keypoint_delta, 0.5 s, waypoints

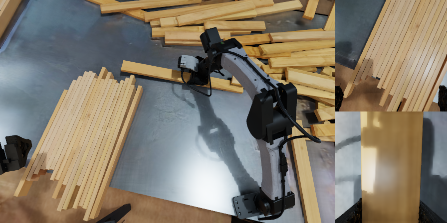R 101 719 400, -42 90 8, 16 -1 99, 46. L -366 442 65, -8 89 45, 99 0 17, 94. Camera 750, 1 94 33, 100 -1 0

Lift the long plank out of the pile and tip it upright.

R431475504488488568477487478
